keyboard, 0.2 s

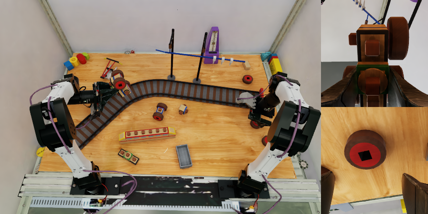R 439 898 469, -17 98 4, 30 1 95, 76. L -209 754 541, 93 28 23, -30 24 92, 31. Camera 953, -2 86 51, 100 2 0

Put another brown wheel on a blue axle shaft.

R> a2 f2 s1 q3 l2 L> x13
